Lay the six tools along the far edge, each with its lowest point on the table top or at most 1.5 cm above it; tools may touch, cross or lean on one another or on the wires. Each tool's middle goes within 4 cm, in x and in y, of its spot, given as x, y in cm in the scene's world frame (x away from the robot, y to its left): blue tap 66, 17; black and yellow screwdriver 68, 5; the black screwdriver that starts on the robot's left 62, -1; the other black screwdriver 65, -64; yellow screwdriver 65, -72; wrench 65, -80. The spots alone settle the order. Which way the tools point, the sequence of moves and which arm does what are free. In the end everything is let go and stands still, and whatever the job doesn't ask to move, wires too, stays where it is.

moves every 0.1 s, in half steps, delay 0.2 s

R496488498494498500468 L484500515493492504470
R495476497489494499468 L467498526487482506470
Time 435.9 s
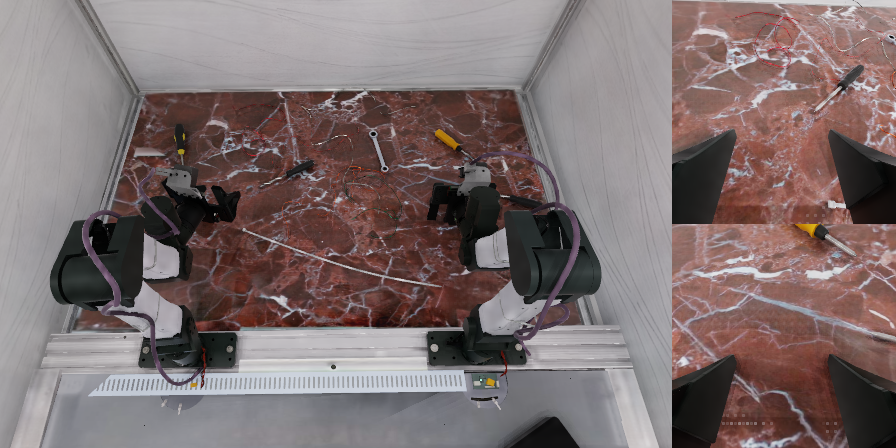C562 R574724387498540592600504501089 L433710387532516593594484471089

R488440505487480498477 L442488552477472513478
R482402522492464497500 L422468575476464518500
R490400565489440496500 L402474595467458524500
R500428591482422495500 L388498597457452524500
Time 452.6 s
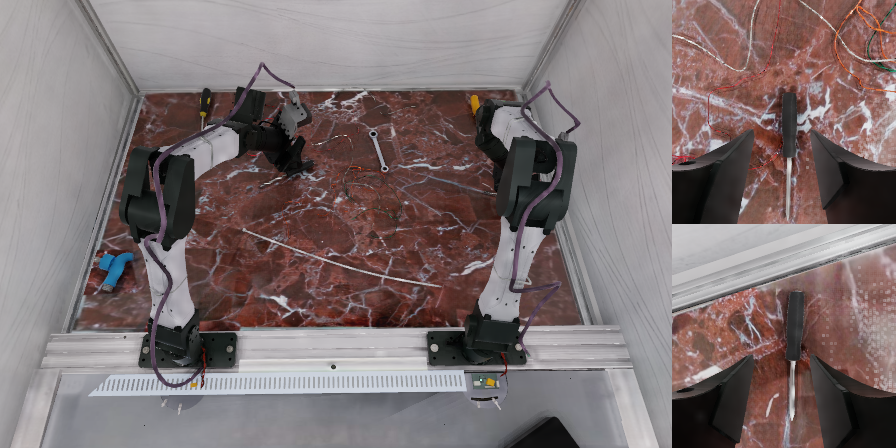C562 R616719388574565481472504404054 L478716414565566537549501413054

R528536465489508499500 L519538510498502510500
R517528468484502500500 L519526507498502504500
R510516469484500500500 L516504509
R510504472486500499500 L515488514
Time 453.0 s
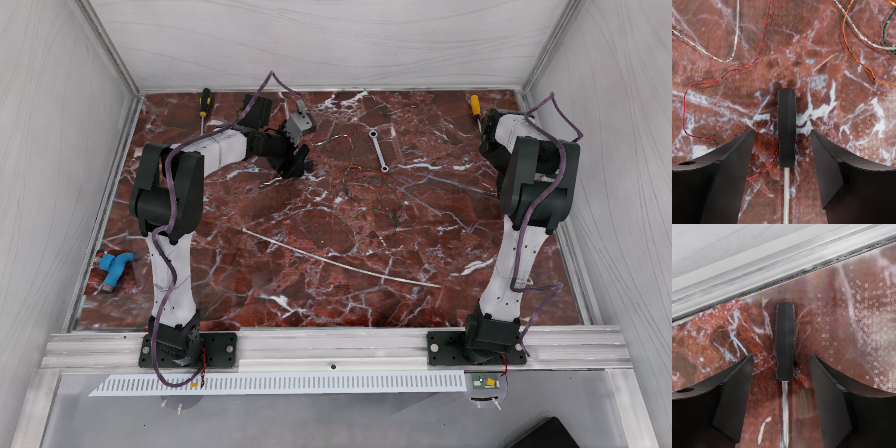C562 R620725385573565477467503406054 L479726413562571533548499412054

R505502485487500498500 L511492506503502500500
R500504497488500495500 L504500499499502499500
R500504497488500495500 L506500498
R502496496490500495500 L506500498
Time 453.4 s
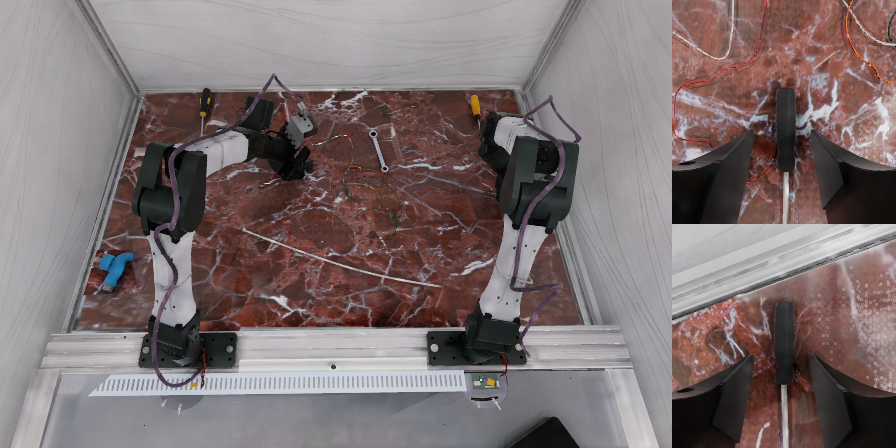C562 R620726385573565477467502405054 L479726413562571534548500412054

R503496492492502497500 L509500498
R503496492493502498500 L509500498
R503496492493502498500 L509500498
R503496492493502498500 L509500498
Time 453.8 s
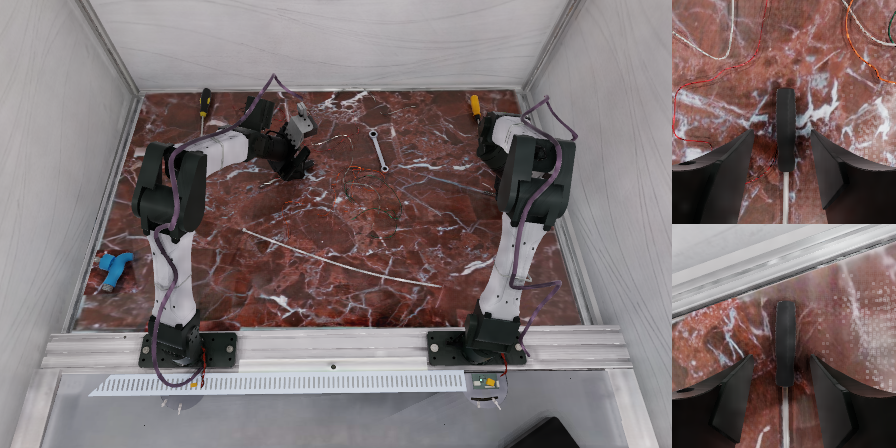C562 R620726386574563476468501405054 L479726413562571534548500412054

R503496492493502498500 L509500498
R503496492493502498500 L506500498
R502496493493500498500 L506498498
R502496493493500498500 L506496500
R502496490 L506496500
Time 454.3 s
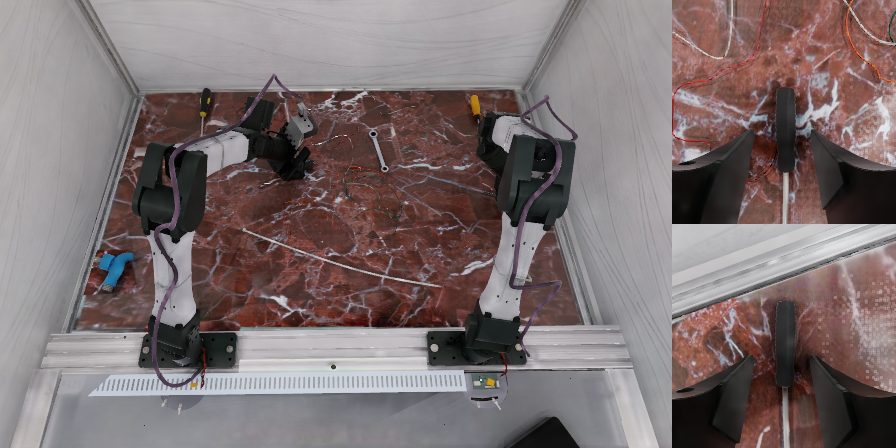C562 R620726386574563475467501405054 L479726413562571533548499412054

R503496492 L506496500
R502496490 L506494500
R503496492 L506494500
R502496490 L506494500
R501496492494500500460 L506494500500502497460
R502496493494500500460 L506494500500502497460
R502496493496500498460 L506494500501502499460
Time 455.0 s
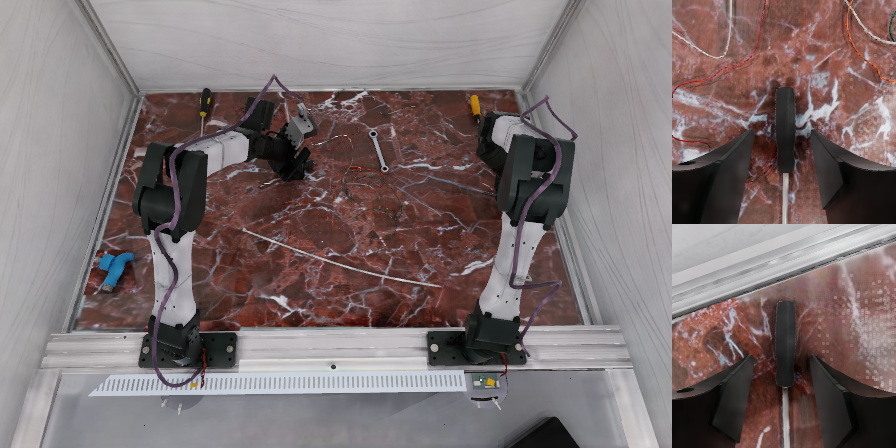C562 R620726386574563475467501405031 L479726413562571533548499412031

R502496493496500498482 L506494500501502499481
R502496493494500500483 L506494500501502499482
R502496493494500500483 L506494500501502499482
R504460489 L504464502
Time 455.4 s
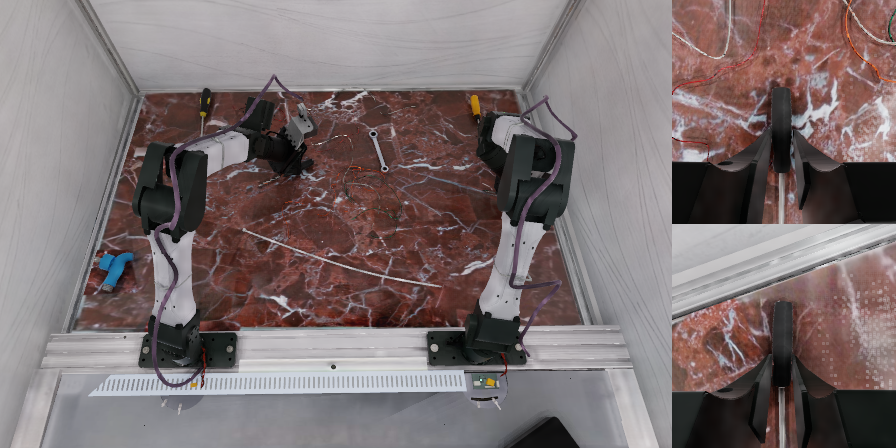C562 R620726386574563475467501406018 L479726413562571533548499412019

R505424485494498500490 L505434503
R501390499493484501490 L496412504500494500490
R495364512490470501490 L488392508499486501490
R477348568497442500490 L468376521500472500490
R463344615504418496490 L445360538503460500490
R441378641504396496490 L417382563503442500490
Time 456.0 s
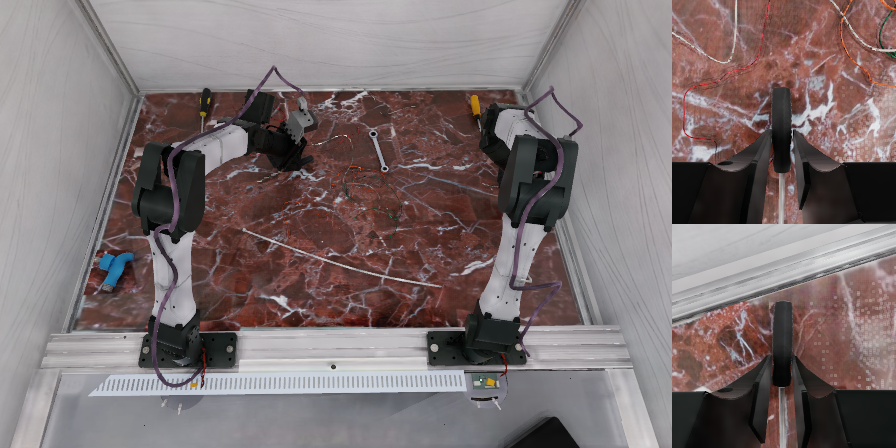C562 R620716389575563481475500403018 L479720414561573532550497413019

R427414653503382497490 L387410584501428501490
R424438653502378496490 L364436599501418501490
R422454650500376494490 L358450608504412502490
R418464655502374493490 L356472603501412501490
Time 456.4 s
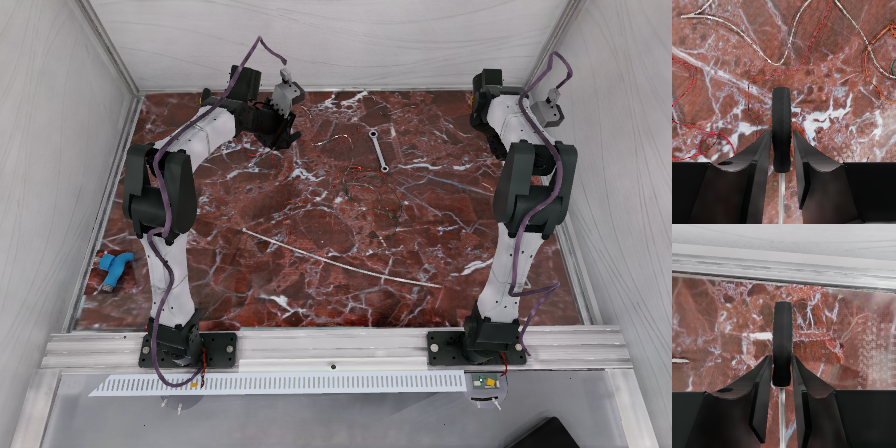C562 R609705410574564520525502403018 L467707425551571548570499429019

R415464663505372493490 L357498592496412501490
R418468661506372492490 L357512589494412500490
R421478658505374493490 L357514589496412501490
R420488657507376493490 L367520588500418500490
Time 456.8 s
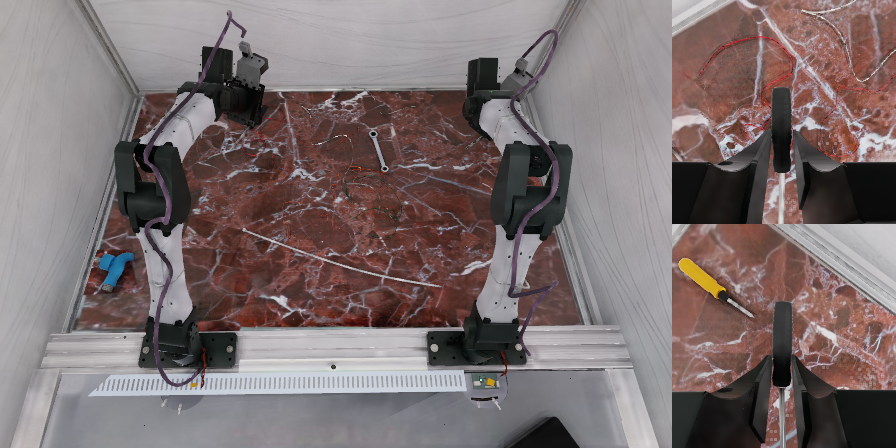C562 R598706432549566558576500435018 L446706442526572565593499464019

R417490654512376495490 L377526585504426502490
R432502638513392497490 L402534573508442501490
R450516622513406497490 L424536568511456501490
R473522596517436498490 L451548541508472501490
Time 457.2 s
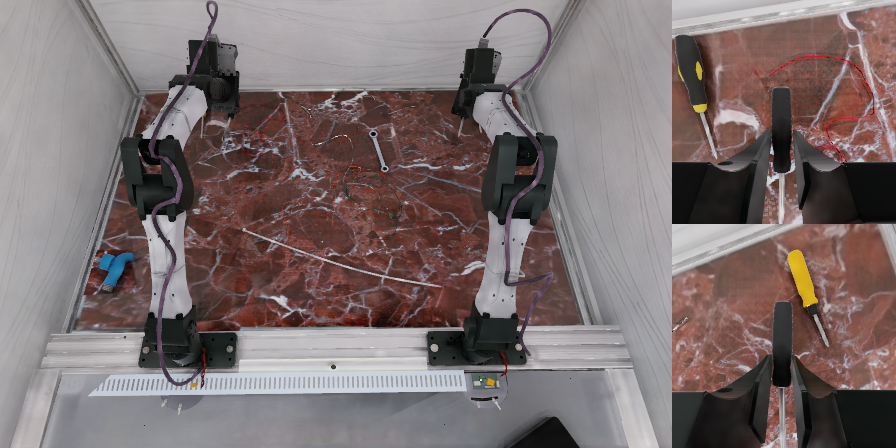C562 R587711451517567573597500477018 L432712453507571570600500491019

R490524576521460497490 L469552525507482502490
R499532538514478498490 L478536514507486502490
R503530524513486499490 L481528509506488500490
R506510516513490499490 L481520506504488502490
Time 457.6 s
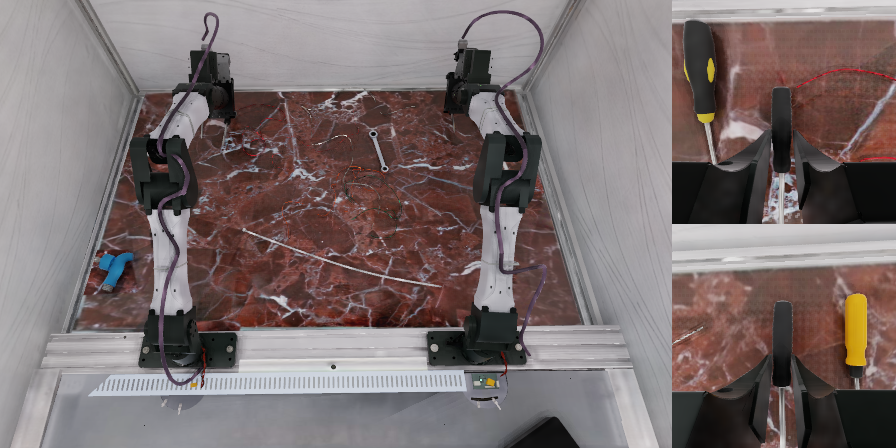C562 R584724460501566575600500498018 L428723456502572569600500498019

R506502510510492499490 L483516505504490502490
R508494512510492499490 L481510503503490503490
R508492509507492499490 L481506503503490503490
R501494513506494500490 L486502505503494503490
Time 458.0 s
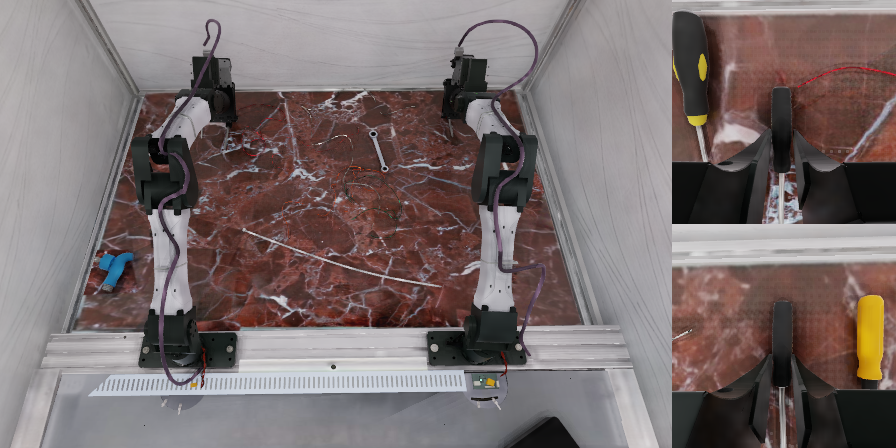C562 R584726461501565576600500499018 L428725456502572569600499498019

R495496518506498500490 L488500505504498502490
R495496518506498500490 L488500505
R493496517506496500490 L487502503
R496496511 L487500503
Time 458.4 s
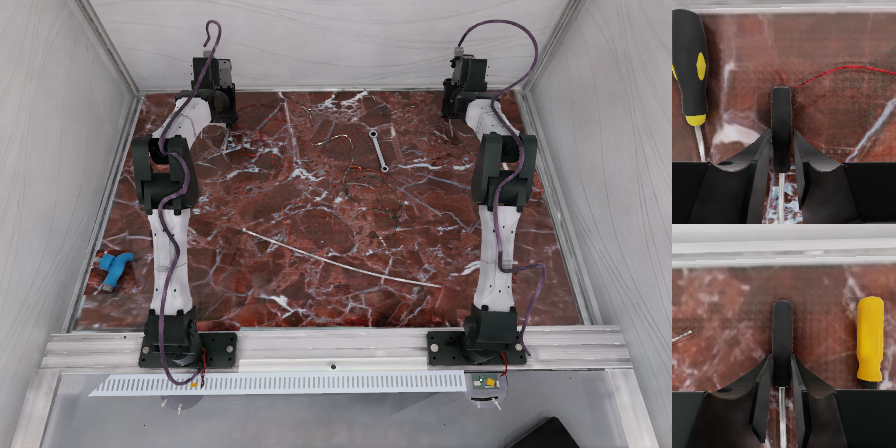C562 R584726462501564576600500499018 L428725456502572570600499498019

R498496510 L487500503
R498496510 L486498505
R498496510 L486498505
R498496510 L486498505
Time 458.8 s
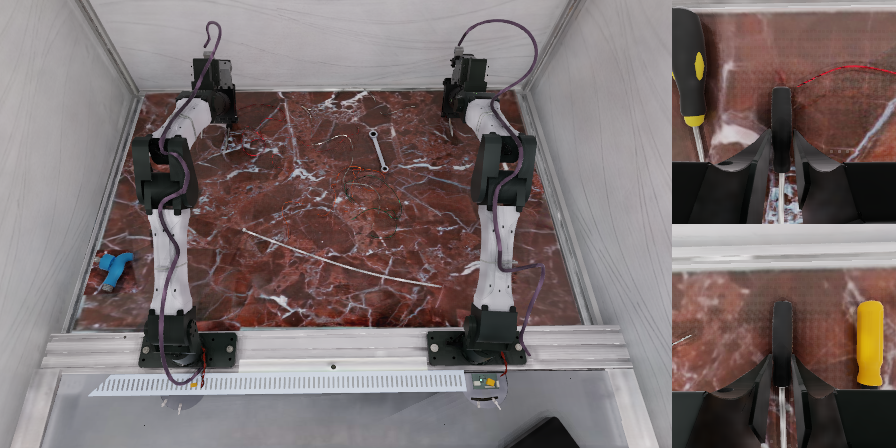C562 R584726462501564577600500499018 L428726456502572569600499498019

R498496510 L486498505
R497496508 L486498505
R497496505 L487498503
R496496504 L487500501
R496496501 L489498499
R494496502 L492498499
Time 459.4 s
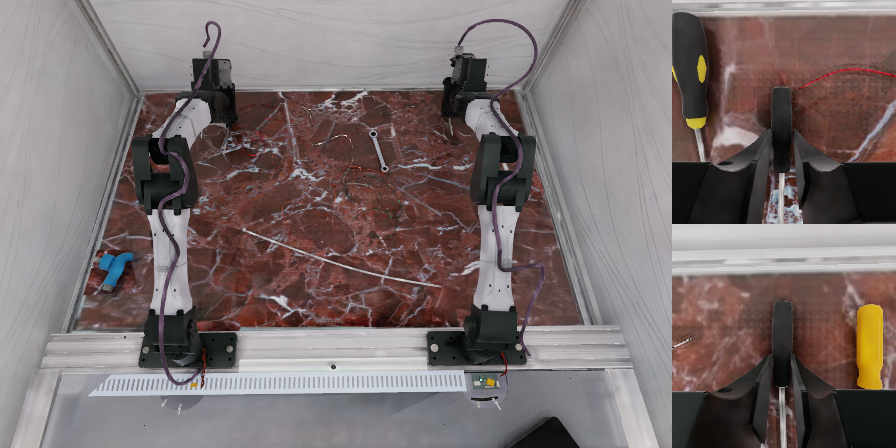C562 R584726463501564577600500499018 L428726457502571570600499498019

R496496501 L493496501
R497496503 L493496501
R497496503 L493496501
R496496501 L493496501
R494496502 L493494501
R494496502 L493496501
R494496502 L493496501
R497496503 L493496501
R497496503501496501530 L493496501500496503540
R497496503501498501530 L493496501500496503540
R497496503501498501528 L494496500500496503540
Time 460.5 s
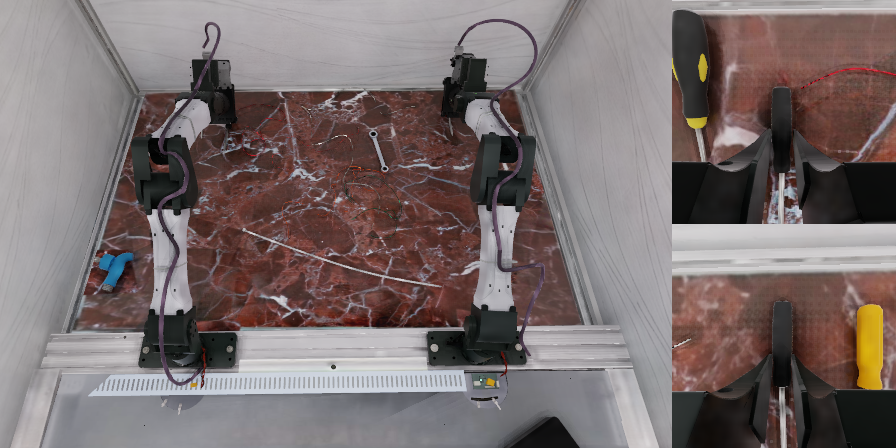C562 R584726463500564577600501499032 L428726457502571570600499498038

R497496500 L494496500499498501517
R499496501 L496496501499498501513
R497496500 L496496501499498501508
R499496501 L494496500
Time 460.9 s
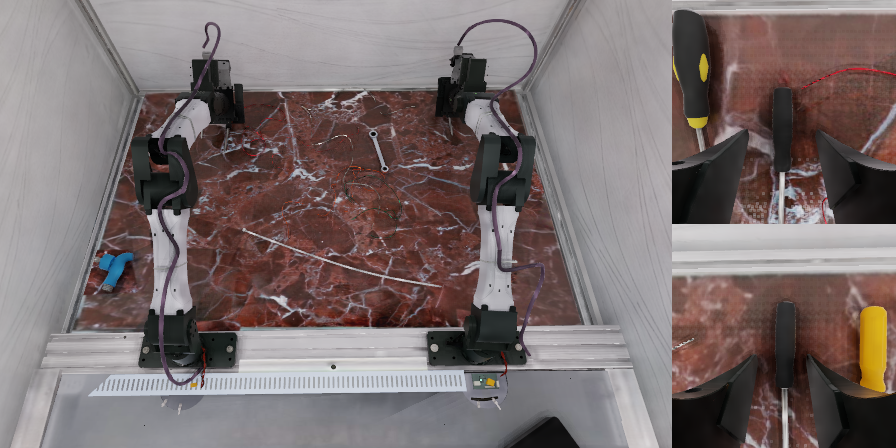C562 R583726463500563577600501500047 L428726457501571570600499499071

R499496501 L496494501
R500494500 L496494501
R499460501503498500500 L496456498501498501500
R499426501 L495418497
R496402498504498499500 L485380495506488500500
R496382498507500499500 L473344494514478501500
R479386479507498499500 L454344463521464500500
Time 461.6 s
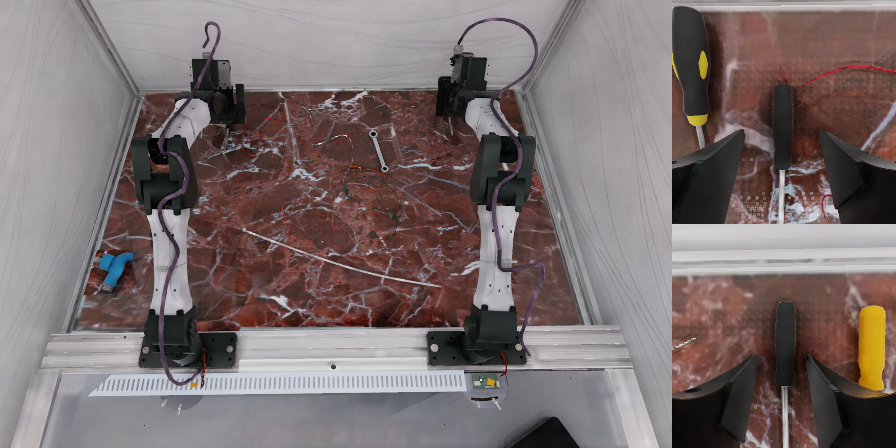C562 R583723464500564577600501500047 L427724457501572569600500499072

R464384462507496499500 L435346432526452499500
R435366451516494500500 L415370386528440499500
R408352445527490500500 L403388369531432499500
R391366434530490500500 L396420352530428500500
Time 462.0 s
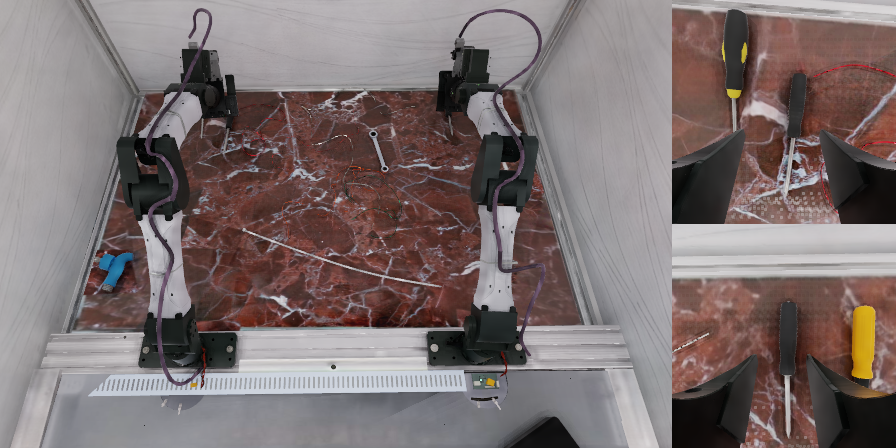C562 R580718460498566575600501501047 L421710446489570571599501514072

R385386431530490500500 L396442346528428502500
R388410425527492503500 L398456342527428503500
R394426423524494503500 L398464337525428504500
R397440420522496504500 L401464337524428506500
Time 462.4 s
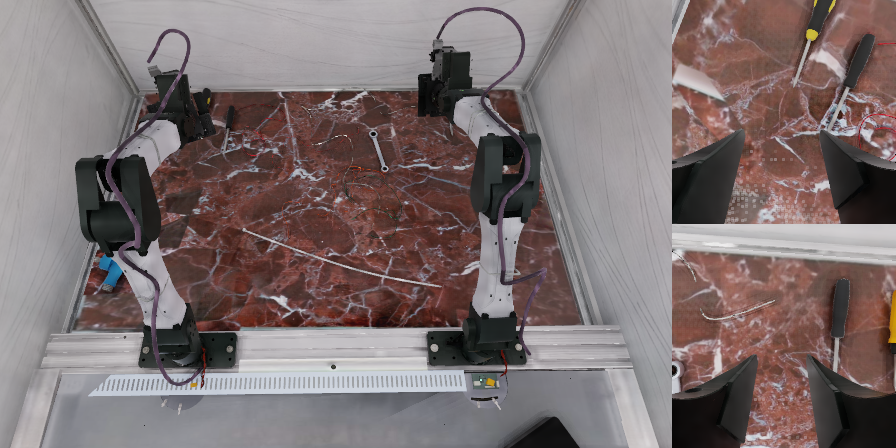C562 R561709447491562578599500511047 L407707419466565568590502543072

R396442421524496506500 L401466334522428507500
R399452429524496506500 L403474327516428509500
R403460433522496507500 L403484318509430510500
R428492452517498507500 L406490316508432512500
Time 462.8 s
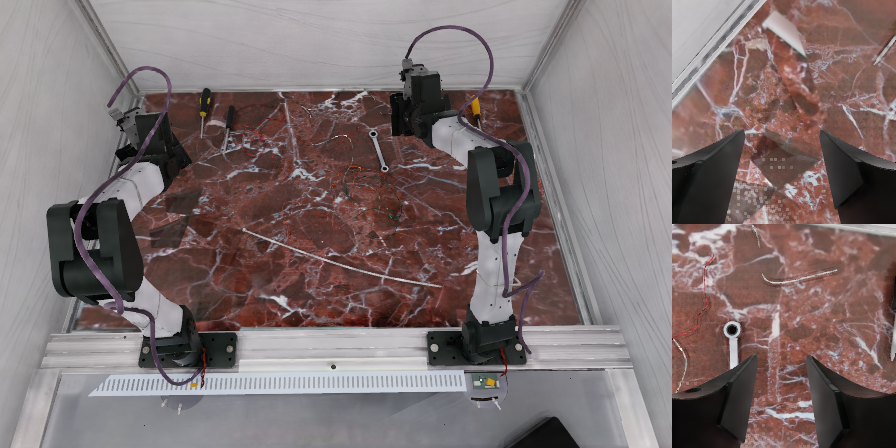C562 R543711433485561578598500519047 L393705393445560558572500569072

R450520464510500505500 L408494312505432512500
R478518482507502502500 L410496318505434512500
R499514496506506500500 L413496323505436512500
R508506501506506500500 L421506359505448512500
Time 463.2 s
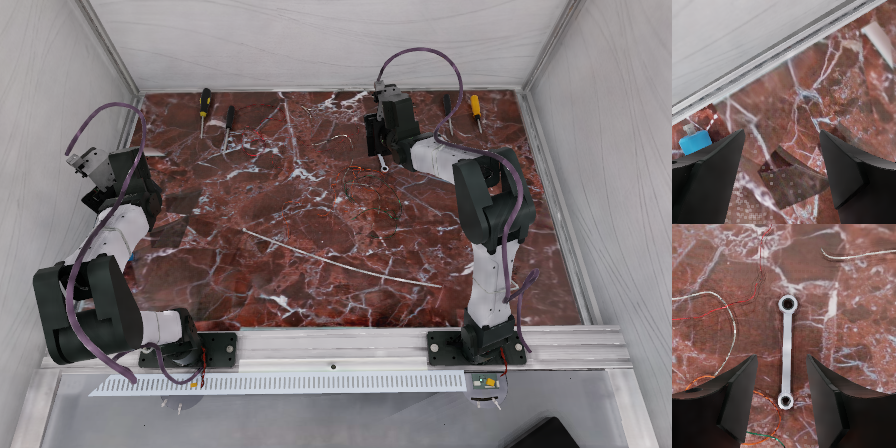C562 R530716425480559578597500524047 L379704366426554541548499588072

R510506499503506500500 L430518388504462510500
R510502496501506501500 L456542429496476504500
R509498495503506500500 L474554456489486499500
R509498495503506500500 L491538484492496497500
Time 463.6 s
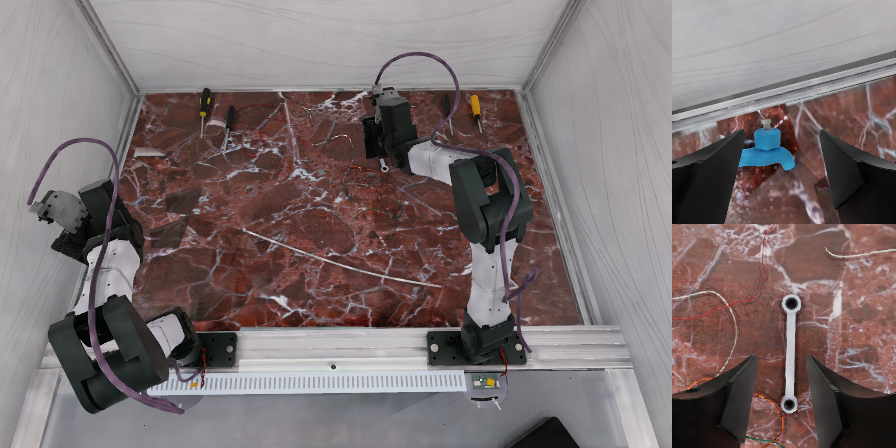C562 R530716425481558579597500524047 L367706346416550522525498597072

R509498495 L498522494
R510498496 L499504496
R509500495
R509498495 L500500494
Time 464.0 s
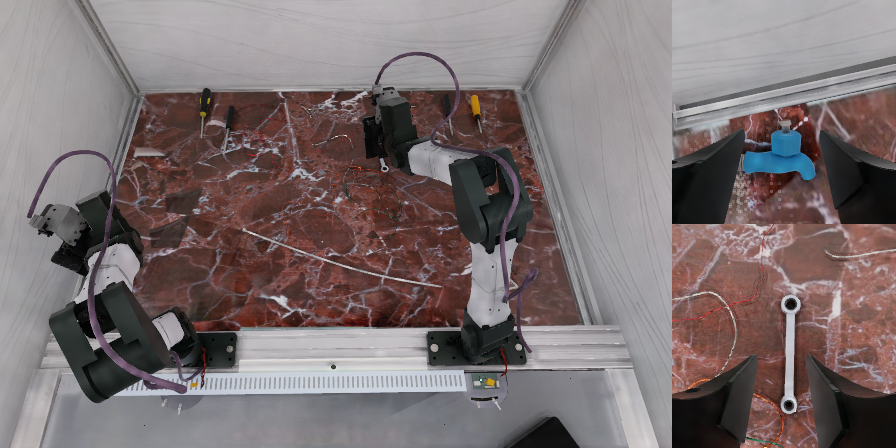C562 R530717425481558579597500523047 L366711345417552520523500597072

R506494498 L500502494
R506496498 L500502494
R506496498 L500502494
R506494498 L502502493
R504494496 L502502493
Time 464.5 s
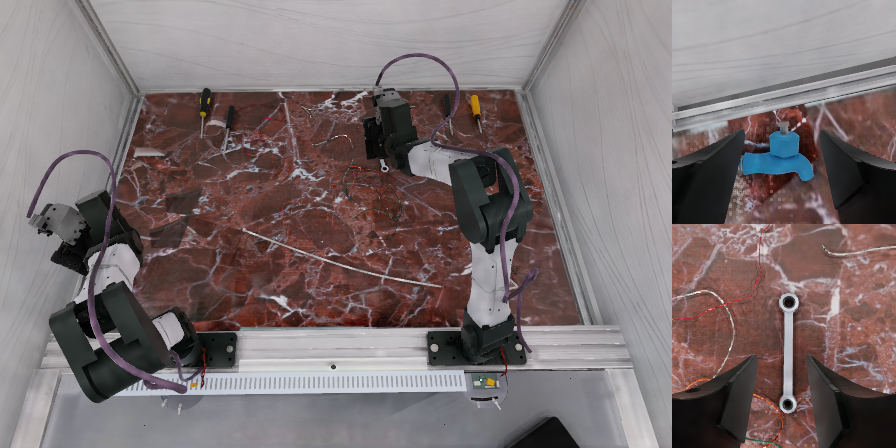C562 R531717425482558579597500523047 L366711345417551520524500597072

R504496496 L502502493
R504496496 L502502493
R506496498 L502502493
R506496498 L502502493
R509494508505504503500 L497502500503496503500
R513492521508506503500 L494504505508492506500
R511502533510508505500 L494522511509492508500
R512514540510508505500 L492536515509492508500
R513522542507508505500 L495546512507492505500
R513514542508508503500 L499542514505494503500
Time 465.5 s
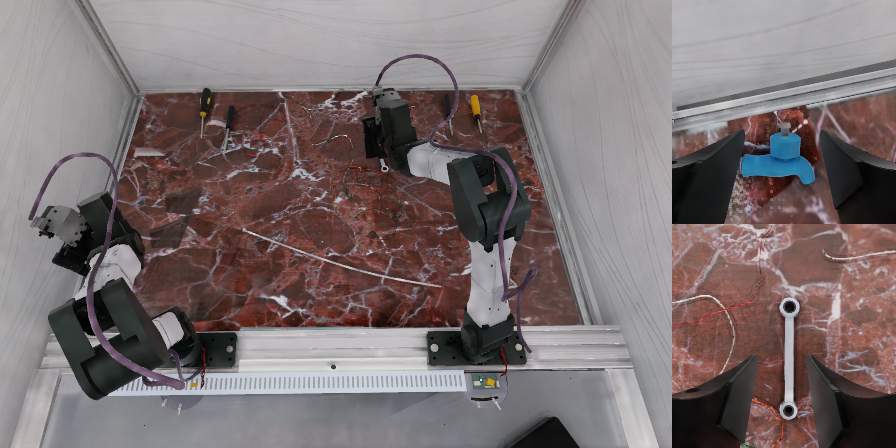C562 R530720427482557580597500522047 L365714345416551518521500598072

R512494538510506505500 L501526513505496503500
R508478533511506504500 L501516507504498504500
R508476525508506503500 L500504506504498504500
R509476522508506503500 L500500506504498504500
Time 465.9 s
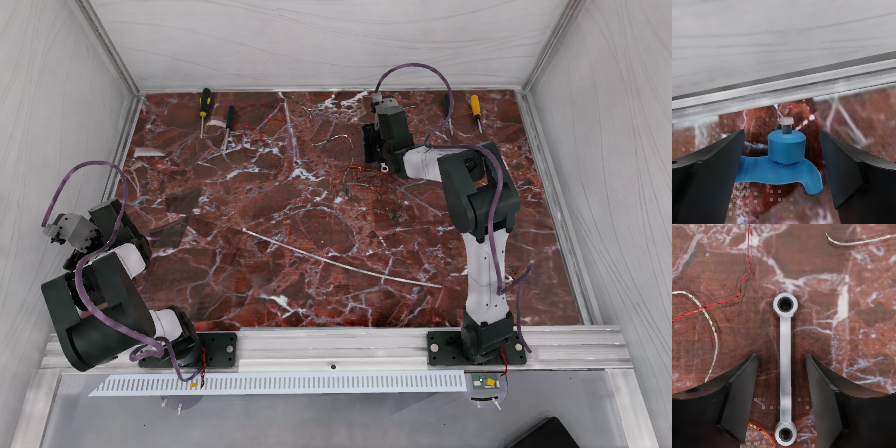C562 R531726429483558580598500521047 L366721345416552516520502598072

R507488507504504502500 L499498508503500503500
R504502496500502500500 L500502506500502500500
R504502496 L500502506
R504502496 L500502506
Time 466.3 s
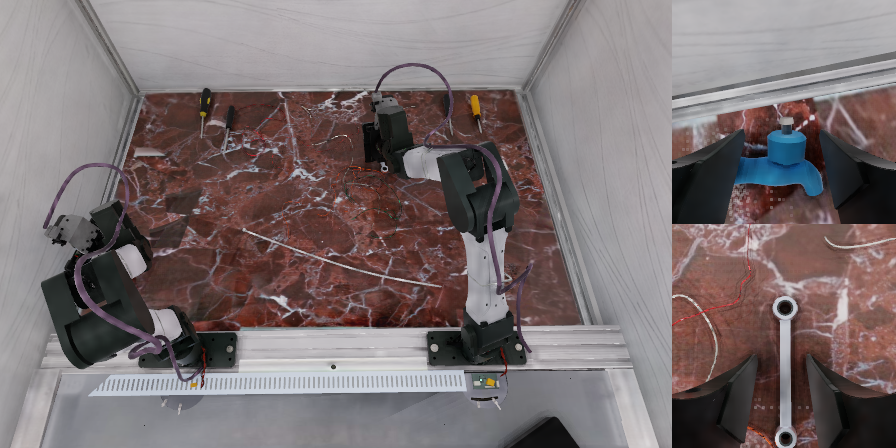C562 R531726429483558580598500521047 L366722345416551517520501598072

R506500498 L502502506
R506500498 L502502509
R506502498 L502502509
R506502498 L502502506
R504500496 L502502506
R504500496 L501502507
R506502498 L502502506
R506502498 L501502507
R506500498 L502502509
R504502496 L504502507
R506500498 L502502509
R506502498500502500460 L501502507500502500460
R504502496500502500460 L502502506500502500460
R504500496500502500465 L502502506500502500460
R506502495500502500491 L502502506500502500463
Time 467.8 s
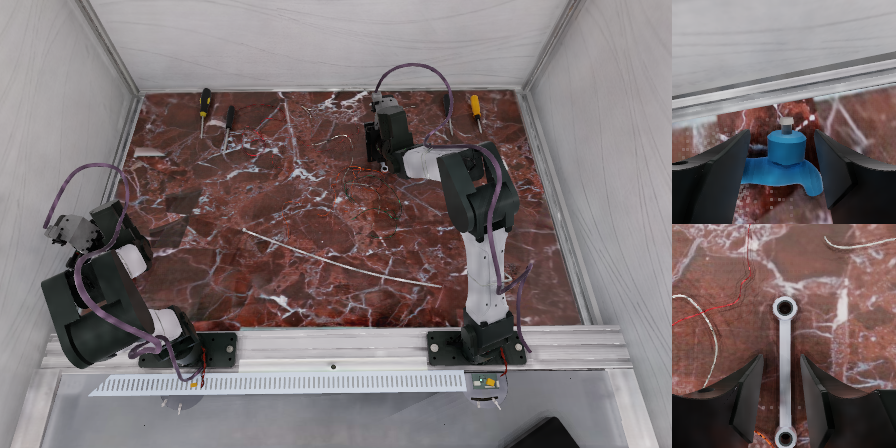C562 R531726430483557580598500521010 L366722345416551517520501598037

R506502495500502500491 L501502504500502500463
R506502495500502500491 L502502506500502500463
R504472499 L504482504499502499490
R503442500 L505462503496502498490
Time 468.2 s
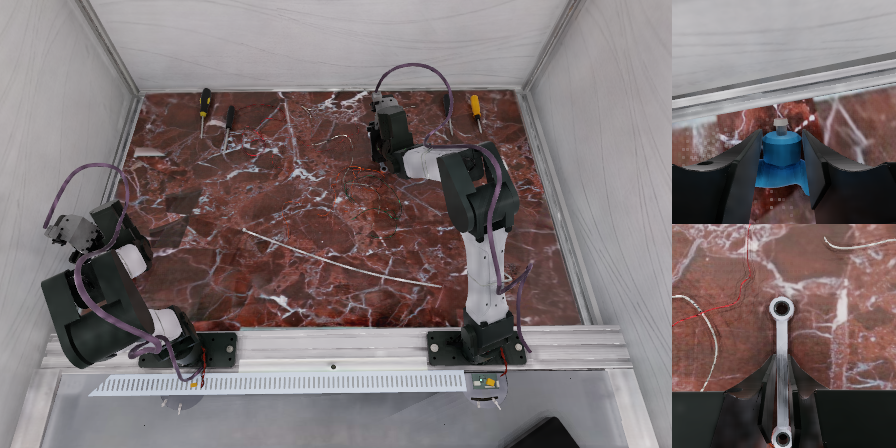C562 R531726430483557580598500521010 L366722344416552516520502598037

R510418499500500500491 L509428516496508498490
R519396497497498500491 L509394537500514500490
R541368507 L513390593504528502490
R561342524508498503491 L520410632501540499490
R595338544514500504491 L529440672500552500490
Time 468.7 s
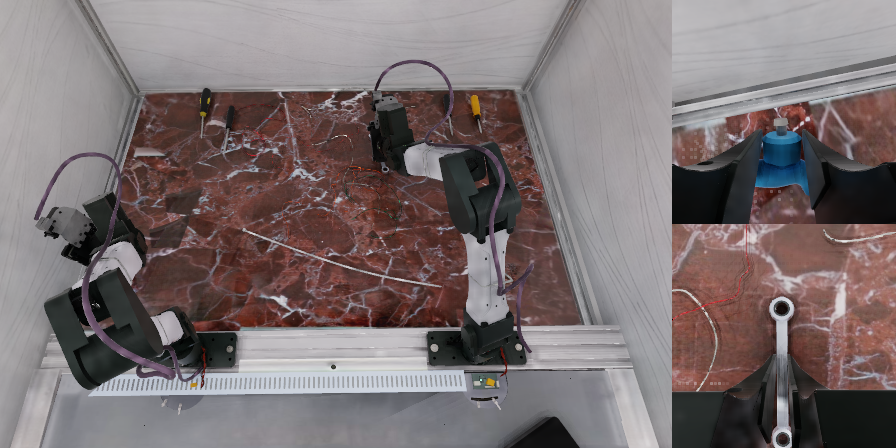C562 R532724427484563576598500521010 L366709348416550520524500597037

R620350551518502503491 L532456696504558502490
R637400552511504501491 L537468705505562503490
R642444548506504500491 L537466713511564504490
R640460547503504500491 L539464716511564504490
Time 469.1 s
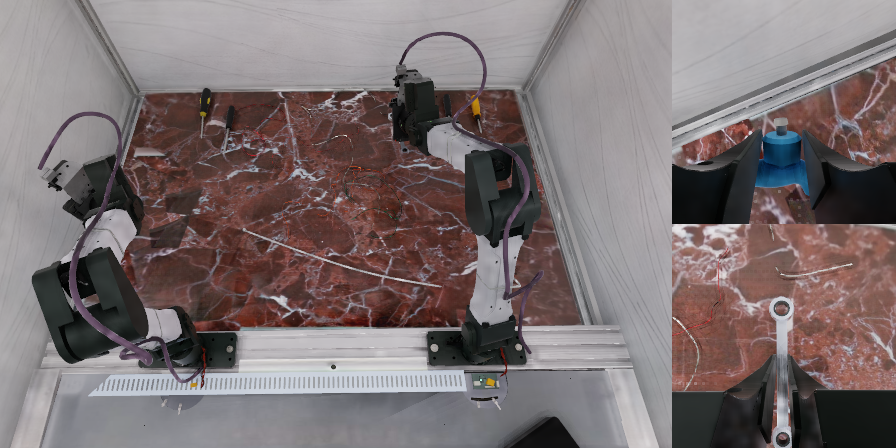C562 R553709436488559580599501514010 L371705376426553541550503586037

R639470551503502500491 L544464715511566504490
R640480550501502499491 L548468711510566502490
R640484547501502499491 L551474706508568501490
R640480544501502499491 L555480700504568499490
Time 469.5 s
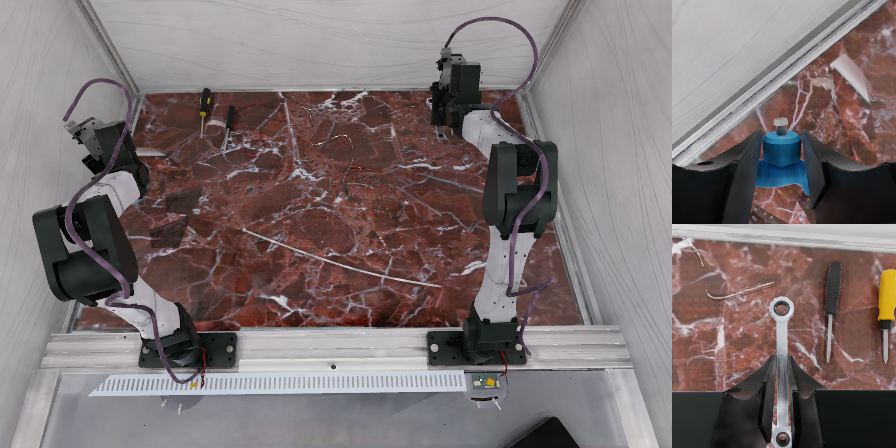C562 R574707443493559580600501508010 L374706401439554558570503571037

R640474547501502499491 L558486695501568499490
R639476548504502499491 L562490691500568497490
R639482548504504499491 L564496684497568497490
R632500543504504499491 L563502677499564496490
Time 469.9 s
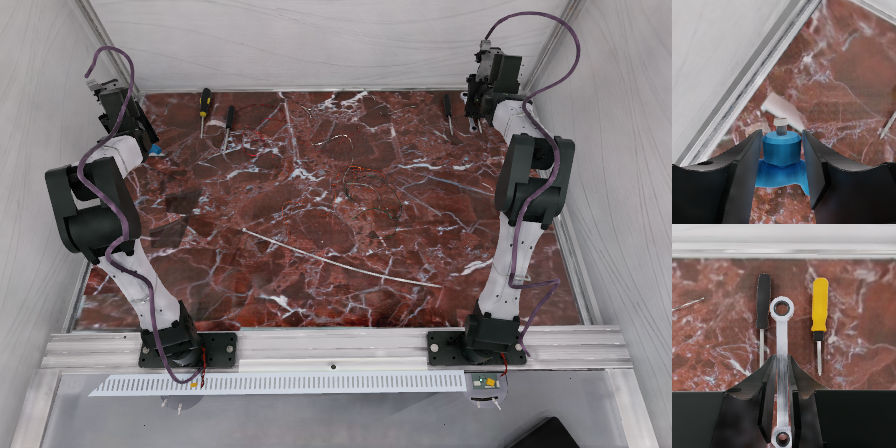C562 R600708451500559581600501500010 L379706433461555574589502546037

R626512543504504499491 L562506670500562497490
R601520542509502498491 L555512646504552499490
R580520542513500497491 L548516626507544499490
R542534527509496498491 L538524592511530501490
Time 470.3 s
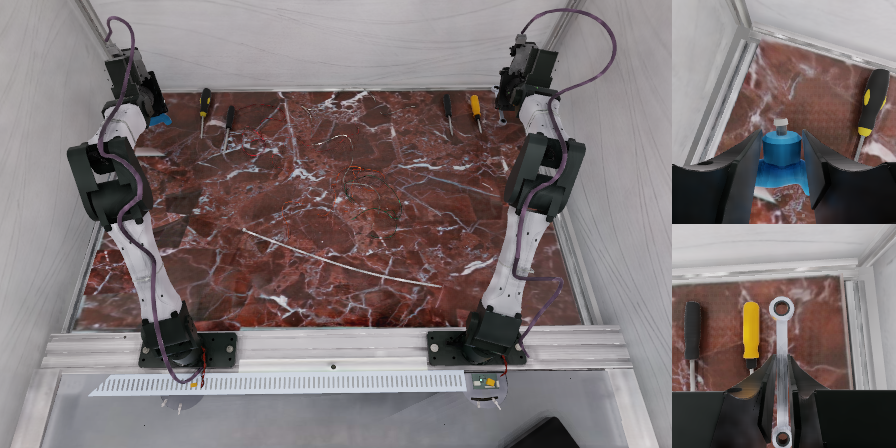C562 R619713458505558581600500494010 L382708457478554581597501525037

R516540518509494498491 L528524571515520502490
R503524513509492498491 L529540536508512501490
R502508511510494496491 L527542524507510499490
R501500510509494498491 L527520521510510499490
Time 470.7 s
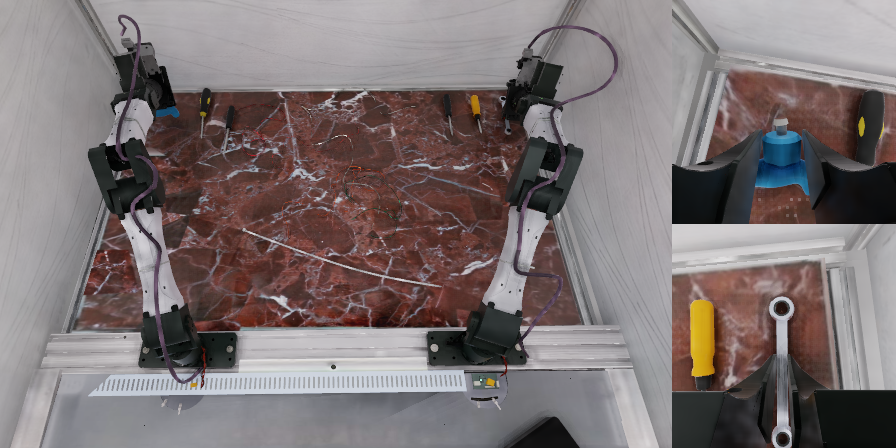C562 R624725459506560580600501492010 L383719465485556582598501517037

R501498507506494498491 L529510520510510499490
R501498504504494499491 L527502519508508501490
R500496503504494499491 L526496520508508501490
R496496504503496500491 L519494518508506501490
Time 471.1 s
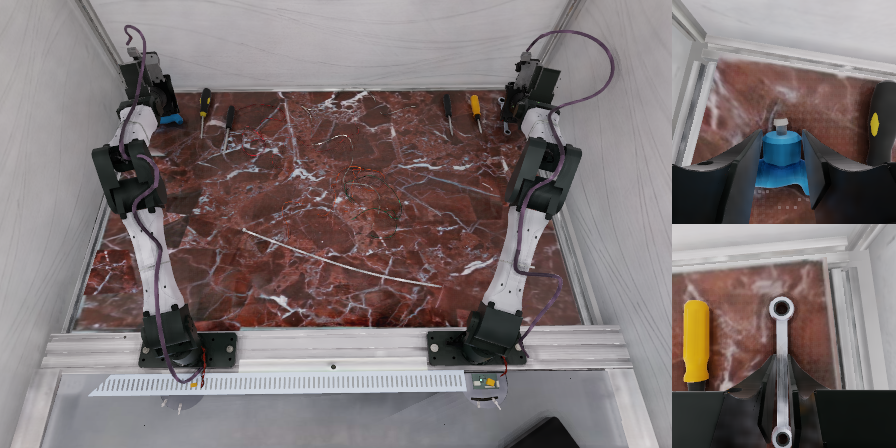C562 R624726460506558581600501492010 L383722465486555582599500517037

R490496504503498500491 L509494516508506501490
R490496504 L510494515508506501490
R493496504 L512494516508506501490
R496496501 L513496515508506501490
